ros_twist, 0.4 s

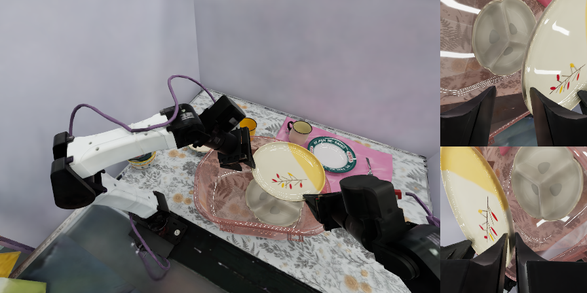R 196 -99 234, 67 29 -68, -50 -51 -70, 7. L 217 94 231, 52 -40 -76, 22 -79 57, 42. Camera -123 4 726, 57 29 -77, 46 -89 1

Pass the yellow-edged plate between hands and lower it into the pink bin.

right_twist: {linear: {x: 0.000, y: 0.000, z: 0.000}, angular: {x: 0.00, y: 0.00, z: 0.00}}
right_gripper: {position: 0.000}
left_twist: {linear: {x: 0.003, y: -0.018, z: -0.018}, angular: {x: -0.02, y: 0.01, z: 0.00}}
left_gripper: {position: 0.043}
